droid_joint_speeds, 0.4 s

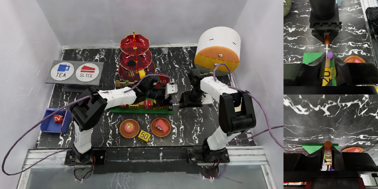R joints 11 93 57 -54 -6 103, 265 -205 46, 0 10 -100, -100 5 1, 20. L joints -49 111 71 5 37 23, 254 -137 99, -4 -89 -46, -100 4 -1, 17. Camera -189 3 940, 51 1 -86, -1 -100 -2

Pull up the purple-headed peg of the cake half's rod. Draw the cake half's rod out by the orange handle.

[0.00, 0.00, 0.00, 0.00, 0.00, 0.00, 0.89, 0.00, 0.00, 0.00, 0.00, 0.00, 0.00, 0.99]
